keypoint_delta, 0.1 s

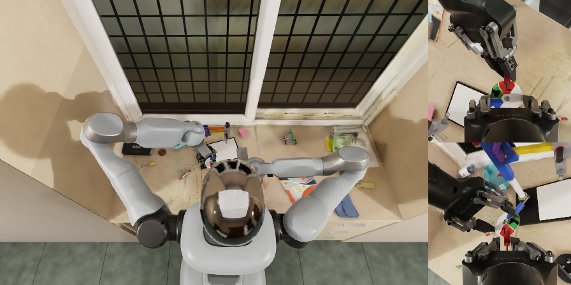R -20 1099 501, -56 74 37, 83 48 29, 19. L -39 1116 535, 23 97 2, -79 20 -58, 60. Camera 1309, -2 86 50, 100 2 0

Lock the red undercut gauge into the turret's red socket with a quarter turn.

R512483493504502501497497499 L498501502531492525465509477
